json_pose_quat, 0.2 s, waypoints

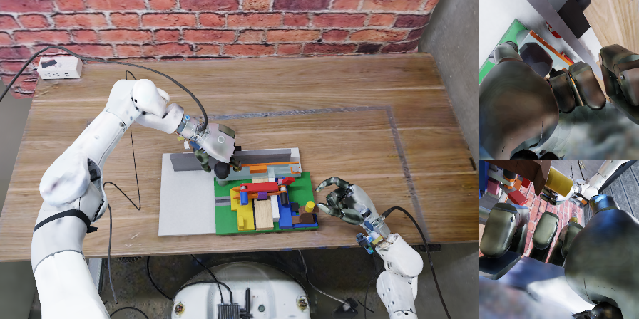R 391 -203 193, -1 87 49, -100 -1 0, 29, tips 41 -141 240, 43 -179 240, 32 -140 150, 53 -143 142, 67 -149 120. L 534 50 118, -2 0 -100, 2 -100 0, 63, tips -13 131 242, -13 206 239, 4 149 142, 22 154 132, 41 162 118. Camera 0 22 1123, 48 -2 -88, -5 -100 0
{"right": {"position": [0.391, -0.203, 0.193], "rotation": [0.609, -0.359, 0.353, 0.613], "gripper": 0.029, "thumb": [0.041, -0.141, 0.240], "index": [0.043, -0.179, 0.240], "middle": [0.032, -0.140, 0.150], "ring": [0.053, -0.143, 0.142], "little": [0.067, -0.149, 0.120]}, "left": {"position": [0.534, 0.050, 0.118], "rotation": [0.000, 1.000, 0.008, -0.010], "gripper": 0.063, "thumb": [-0.013, 0.131, 0.242], "index": [-0.013, 0.206, 0.239], "middle": [0.004, 0.149, 0.142], "ring": [0.022, 0.154, 0.132], "little": [0.041, 0.162, 0.118]}}

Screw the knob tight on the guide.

{"right": {"rotation": [0.611, -0.358, 0.354, 0.611], "gripper": 0.030, "thumb": [0.041, -0.142, 0.239], "index": [0.043, -0.178, 0.239]}, "left": {"position": [0.531, 0.054, 0.120], "rotation": [0.003, 0.986, 0.168, -0.008], "gripper": 0.066, "index": [-0.012, 0.205, 0.239], "ring": [0.022, 0.153, 0.132]}}
